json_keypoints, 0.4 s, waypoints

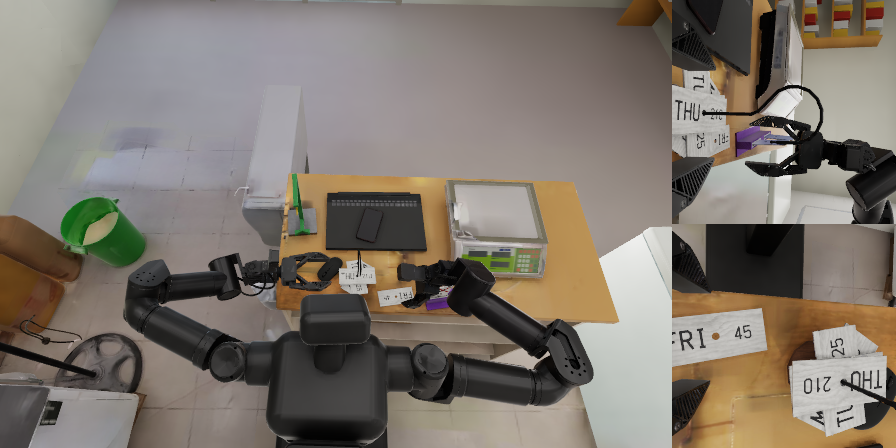R 281 -232 70, 6 37 -93, 100 1 6, 76. L 321 17 129, 11 -98 -14, -99 -11 0, 77. Camera -115 -23 1255, 48 2 -88, 4 -100 0
{"right": {"points": [274.8, -276.4, 180.8, 233.4, -232.2, 66.5, 329.6, -231.7, 72.5]}, "left": {"points": [307.8, 135.1, 145.0, 272.1, 11.7, 128.4, 369.0, 22.1, 128.6]}}

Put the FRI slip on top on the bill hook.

{"right": {"points": [293.7, -271.6, 166.5, 242.0, -255.8, 49.1, 336.6, -239.6, 48.8]}, "left": {"points": [307.5, 135.0, 145.0, 271.8, 11.5, 128.5, 369.3, 22.2, 128.6]}}
